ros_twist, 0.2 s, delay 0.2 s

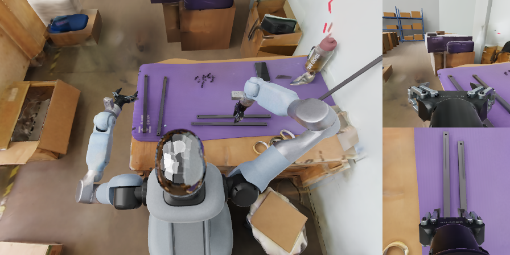R 452 -295 57, 1 14 -99, 100 -6 0, 46. L 656 331 119, 92 -26 -30, -27 -96 0, 103. Camera -147 -27 1111, 46 -1 -89, -4 -100 -1

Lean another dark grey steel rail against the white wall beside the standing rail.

right_twist: {linear: {x: -0.004, y: 0.012, z: -0.004}, angular: {x: 0.00, y: 0.00, z: 0.00}}
right_gripper: {position: 0.047}
left_twist: {linear: {x: 0.000, y: 0.000, z: 0.000}, angular: {x: 0.00, y: 0.00, z: 0.00}}
left_gripper: {position: 0.103}
